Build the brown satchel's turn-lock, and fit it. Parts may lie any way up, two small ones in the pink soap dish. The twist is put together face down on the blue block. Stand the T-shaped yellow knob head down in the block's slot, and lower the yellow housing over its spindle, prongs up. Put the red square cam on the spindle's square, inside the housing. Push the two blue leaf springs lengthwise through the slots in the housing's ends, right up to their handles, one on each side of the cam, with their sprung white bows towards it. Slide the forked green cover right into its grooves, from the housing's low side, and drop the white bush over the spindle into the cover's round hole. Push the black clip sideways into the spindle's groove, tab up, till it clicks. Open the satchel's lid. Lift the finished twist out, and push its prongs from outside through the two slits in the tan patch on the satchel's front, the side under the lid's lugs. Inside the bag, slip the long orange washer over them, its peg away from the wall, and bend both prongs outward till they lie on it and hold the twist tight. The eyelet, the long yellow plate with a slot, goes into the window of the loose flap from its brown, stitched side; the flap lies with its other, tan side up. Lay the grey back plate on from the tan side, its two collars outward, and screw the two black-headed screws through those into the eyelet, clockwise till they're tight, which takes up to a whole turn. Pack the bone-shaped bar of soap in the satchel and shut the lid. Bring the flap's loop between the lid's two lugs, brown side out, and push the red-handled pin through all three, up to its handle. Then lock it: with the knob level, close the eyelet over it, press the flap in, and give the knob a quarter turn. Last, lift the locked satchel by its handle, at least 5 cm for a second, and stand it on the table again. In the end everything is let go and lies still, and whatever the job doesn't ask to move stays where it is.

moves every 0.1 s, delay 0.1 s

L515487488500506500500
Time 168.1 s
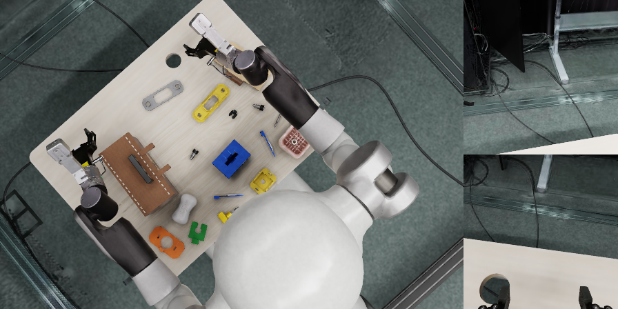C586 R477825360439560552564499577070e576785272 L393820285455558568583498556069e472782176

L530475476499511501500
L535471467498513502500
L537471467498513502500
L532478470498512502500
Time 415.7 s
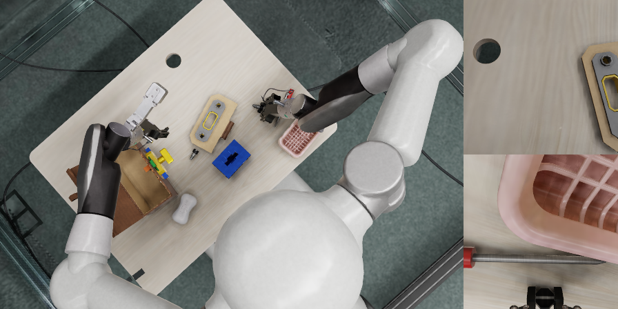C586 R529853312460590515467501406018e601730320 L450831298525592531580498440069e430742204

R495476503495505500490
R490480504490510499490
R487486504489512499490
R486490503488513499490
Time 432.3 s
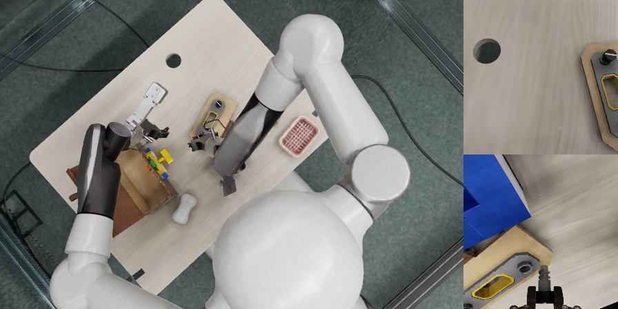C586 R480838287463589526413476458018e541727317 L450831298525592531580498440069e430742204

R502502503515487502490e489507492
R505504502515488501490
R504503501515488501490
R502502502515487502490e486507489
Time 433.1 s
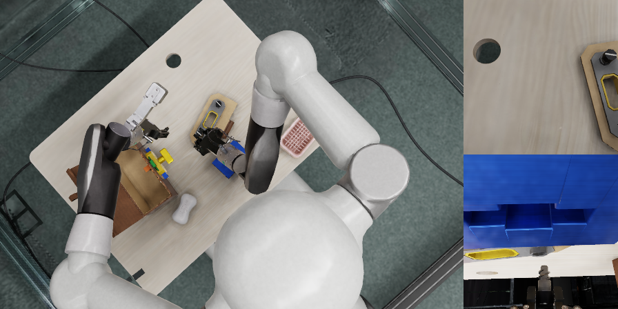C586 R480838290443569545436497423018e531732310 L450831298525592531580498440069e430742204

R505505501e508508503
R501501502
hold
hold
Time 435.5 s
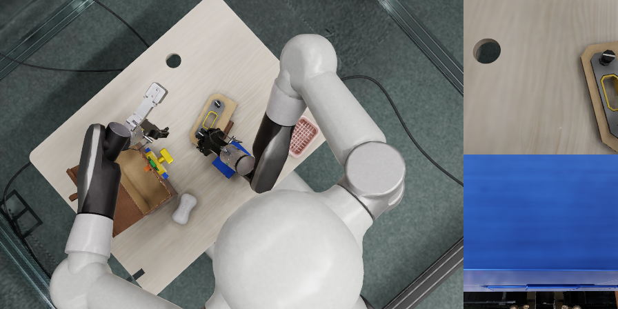C586 R481844290443569545438499422017e543744313 L450831298525592531580498440069e430742204

hold
hold
R500500500500500500514
R500500500500500500508
R500500500500500500506
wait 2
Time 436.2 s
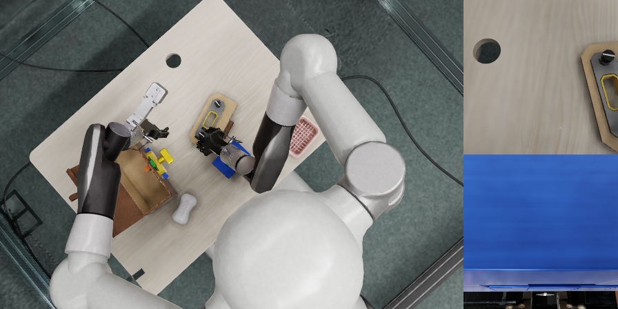C586 R482844290443569545438499422025e544744313 L450831298525592531580498440069e430742204

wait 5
R500490499497500496500
R500480499493500491500
R501469496494500494500
R507465493497500497500e517483513
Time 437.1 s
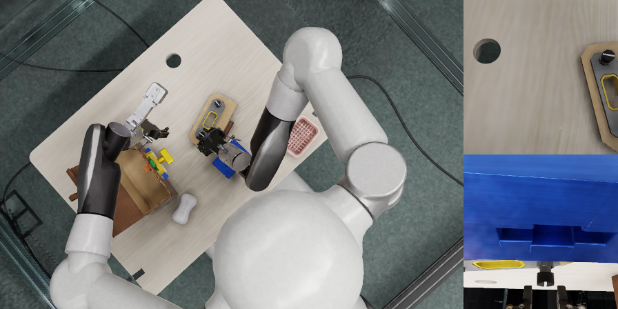C586 R483839289449576541438500422025e545739316 L450831298525592531580498440069e430742204

R509477492498499498500e515493509
R507488504496498495505
R508493513494495490505
R504494521494494490500 L513494496504495498464
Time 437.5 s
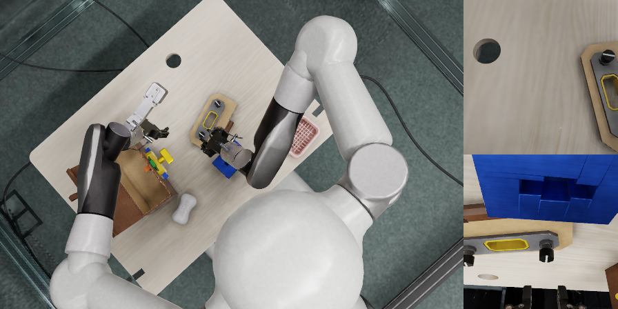C586 R487832288454582535440501420027e551733320 L450831298525592531580498440069e430742203

R502497523494494490500 L526487493508490497464
R500498520496497492500 L525490489506492496474
R499498522496496492500e513490505 L527493488507491495493
R501501522494494489500e513490504 L530493489509488495500
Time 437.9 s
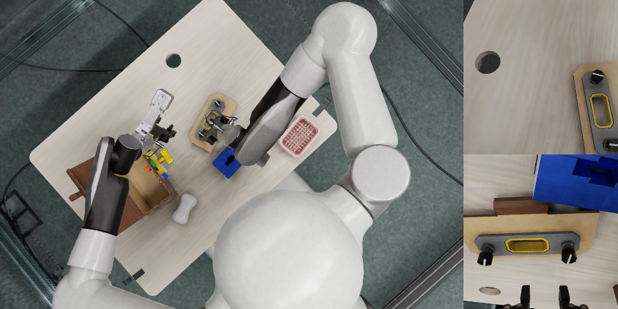C586 R489832295465590524447502415029e557724324 L457827296523587543587501450034e429747194

R501500520496497493500 L525498488506492496500
R499498519496497493500 L525504488506492496500
R503501520494494488500 L528507489510488495500
R500500527494494489500 L533519484510488494500
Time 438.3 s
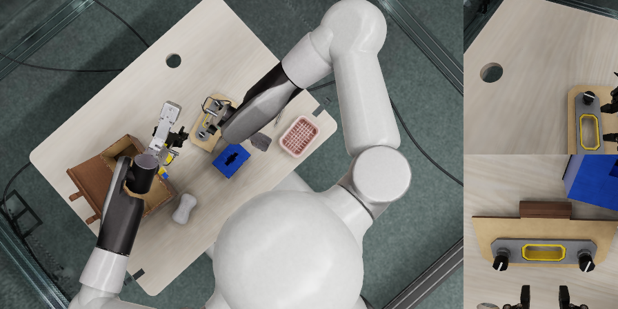C586 R491833301478596514454502411029e559721325 L467826294520580556593503464033e432755183

R499500523495495490500 L526526483508490495500
R500500519496496492500 L521525486506492496500
R499500514497496494500 L516522489505494497500e519517483
R501501511498497495500 L513519492504495498500e517514487
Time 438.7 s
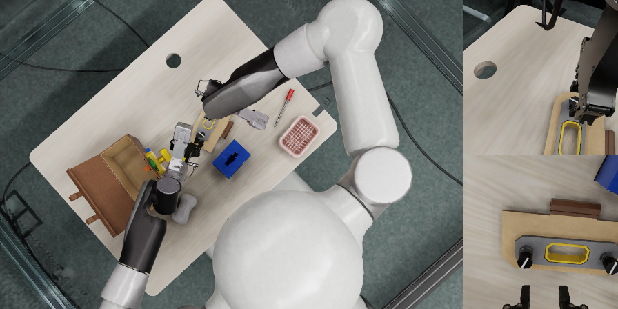C586 R491833309490599506462501408029e556718325 L475834289515571568597501477033e440764173

R500501508498498496500 L511516494503495498500
R500501506498499496500 L509512496503497498500
R500500505498499497500 L507510496502498498500
R500500504e500504500 L506509496501498499500
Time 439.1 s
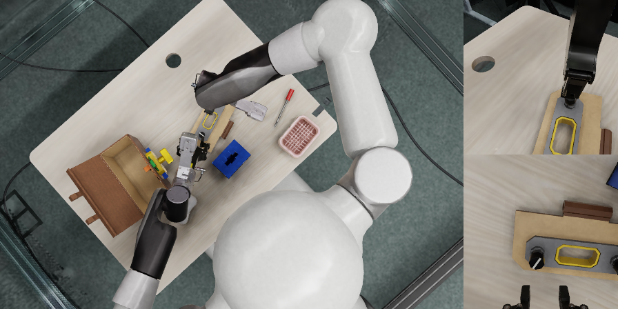C586 R492833312496600502464501407029e554717324 L479839287513568573598500482033e445768169

R500501505499499498500e500504500 L506507497502498499500
R501502503 L506507498
R500501503499499498500 L505508497501498499500
L505506498
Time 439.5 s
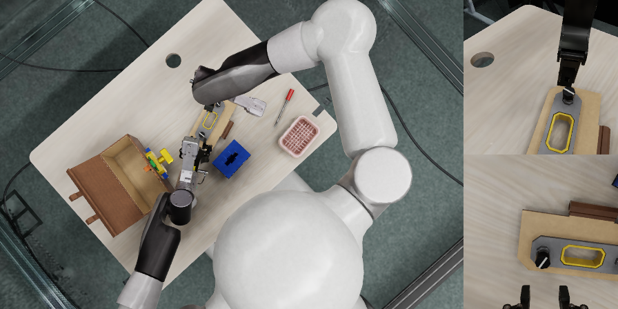C586 R492833314499600501465501406029e554718324 L480842286512566574599499485033e447769168

L505504498
L503501500
hold
hold
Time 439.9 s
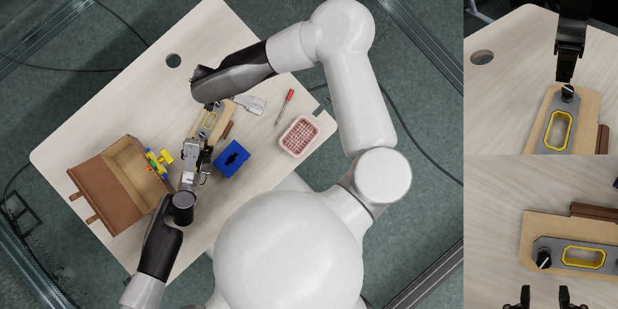C586 R492833315500600501466501406029e553718324 L481843286511565575599499486033e448770168

hold
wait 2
R503509499500492499500 L501505506
R505517499500484499500 L501510511501500500500
R506514498499489499500 L502506509
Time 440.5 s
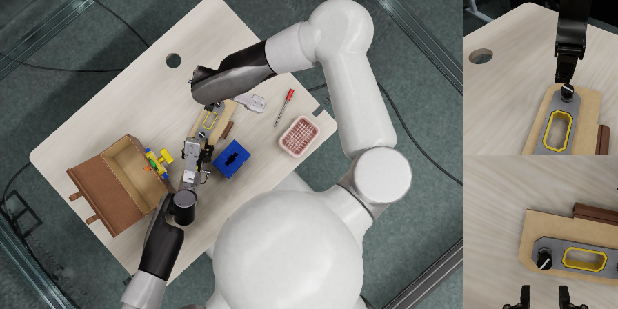C586 R492835315500600501474501403029e553719324 L481844287511565575599499486033e448771169

R505512498499493500500 L501505508
R503513499500492500500 L501506509
R505514498500492499500 L501505509
R503510498500494500500 L501503507
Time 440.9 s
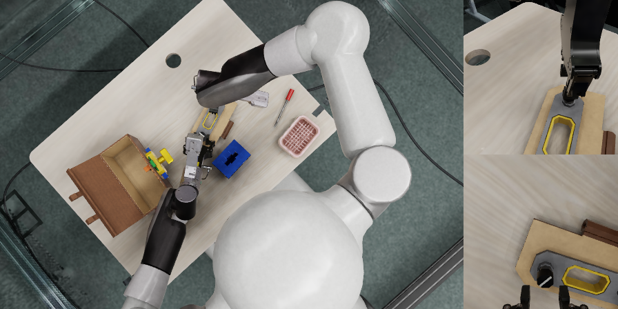C586 R494840314500600500487500401029e552722323 L482847290511565575599499486033e450772172

R502508499 L500501504500500500488
R501508500 L500501501500500500488
R501508500 L500501500500500500491
R501508500
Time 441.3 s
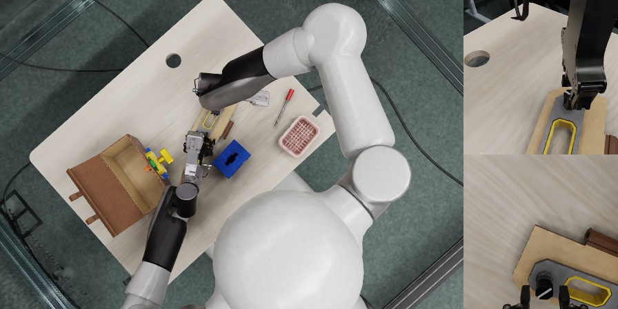C586 R494844314500600500491500400029e551724323 L482848291511565576599499486023e451773173

R501508500e501510499
R500505500e502509499
R501502499500500500471
R500500501500500500471
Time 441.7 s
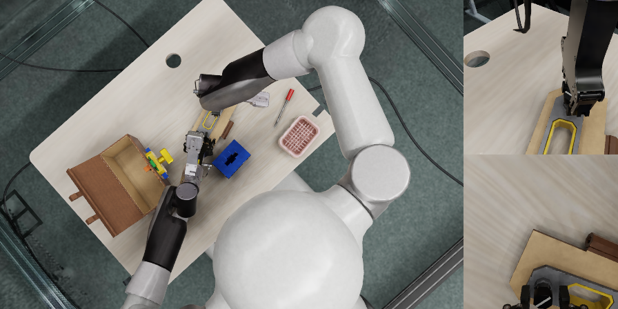C586 R494846314500600500491500400024e551726322 L482848291511565576599499486021e451773174

R500500501500500500482
R500500501500500500484
R500500501500500500484
R500500501500500500484
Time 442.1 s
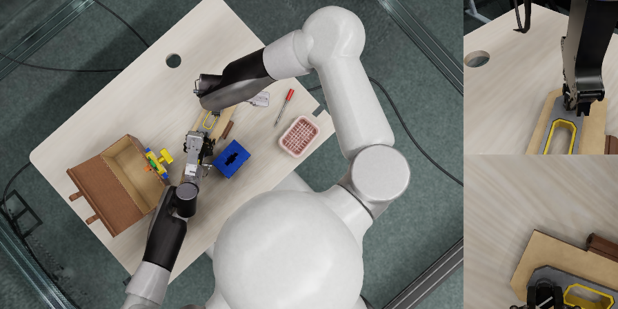C586 R494846314500600500491500400018e551726322 L482848291511565576599499486021e451773174

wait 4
R500501501
R500502500
R500502500500520500490
R500502500500541500490
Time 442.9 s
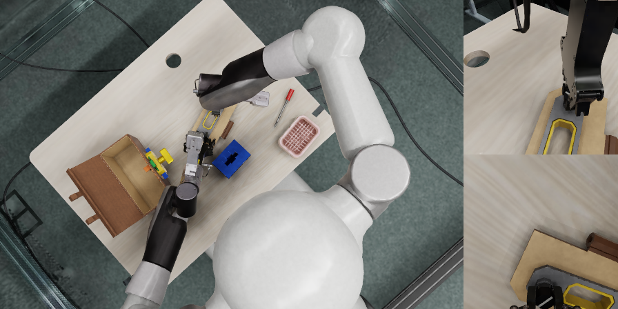C586 R494846314500600500486500401018e552727322 L482848291511565576599499486021e451773174

R501502500500548500490
R501502500500548500490
R502502499500548500490
R502502499500548500490
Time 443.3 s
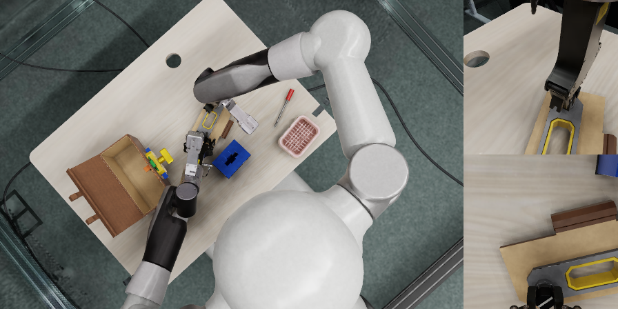C586 R494846314500600500427500432018e556732322 L482848291511565576599499486021e451773174

R502502499500548500490e515519498
R502502499499548500490e515520497
R504503497499549500490
R503502497499548500490
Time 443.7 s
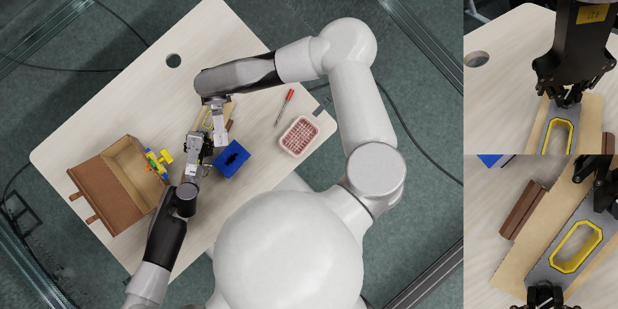C586 R493847314500600501400500497018e561739321 L482848292511565576599499486021e451773174

R503502497499548500490
R503502498499548500490
R502502498499548500490
R502503498499548500490
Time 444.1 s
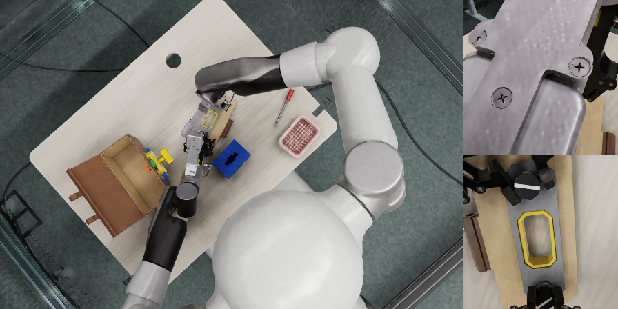C586 R494847314500600501422499563018e564745319 L482848291511565576599499486021e451773174

R502502498499528500514
R502502497499507500511
R502502498499500499509
hold
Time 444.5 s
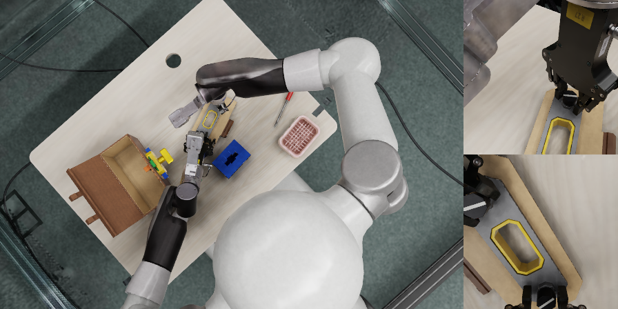C586 R494848314500600500446500584027e567750317 L482848291511565576599499486021e451773174

hold
R499499499
hold
R499499499500477500500
R500499499500455500500
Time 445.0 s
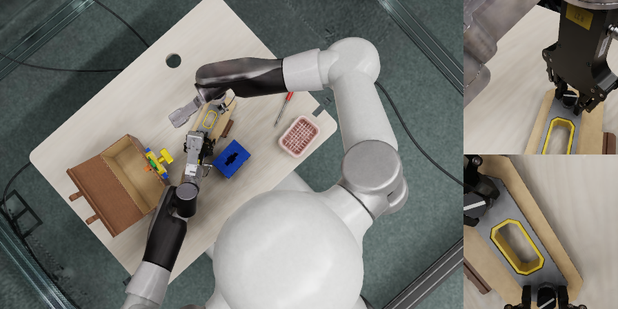C586 R494848313500600500441501581027e566749317 L482848291511565576599499486021e451773174

R501497503501447500500
R501497504501447500500
R501498504501448500500
R500498503501448500500
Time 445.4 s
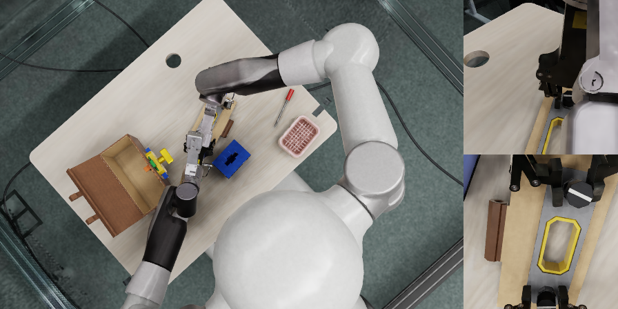C586 R494848313500600499402500519027e562741321 L482848291511565576599499486021e451773174

R500498502501447500500
R499498502501447500500
R499498502500448500500e493493501
R499498502500448500500e493494500
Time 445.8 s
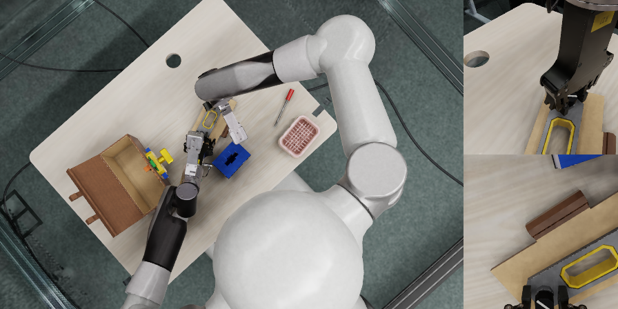C586 R495847314500600500418500443027e558735322 L482848291511565576599499486021e451773174

R499499500500448500500
R500499499500447499500
R500499500500470499473
R500499500500493500473
